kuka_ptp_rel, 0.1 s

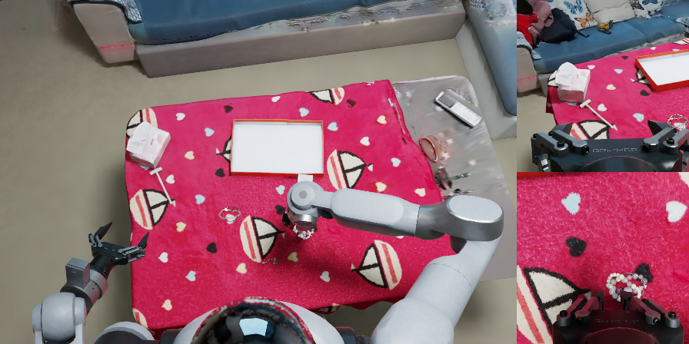R joints -6 51 -68 106 146 -9 73, 332 -108 40, 0 0 -100, -14 -99 0, 22. L joints 128 -71 -73 -136 -27 32 31, 300 337 220, 77 -22 -59, -27 -96 1, 102. Camera 58 -13 1292, 34 1 -94, -1 -100 -2

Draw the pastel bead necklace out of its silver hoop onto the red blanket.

R: PTP_REL {A1 0.22, A2 -0.04, A3 -0.27, A4 -0.09, A5 0.19, A6 -0.29, A7 -0.34}
R: GRIP(21.8)
